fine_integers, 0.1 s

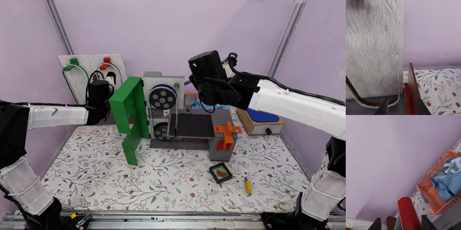R 367 -101 372, 97 -5 -23, -21 -63 -75, 45. L 496 268 226, 97 -7 -23, -7 -100 1, 36. Camera -174 6 647, 77 1 -64, 0 -100 -1
36655,-10063,37168,-19050,9583,-15521,4491,49612,26763,22613,24292,-716,19162,3584

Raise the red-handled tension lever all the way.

37327,-7146,39130,-18644,8974,-15608,4393,49615,26765,22611,24290,-707,19170,3570
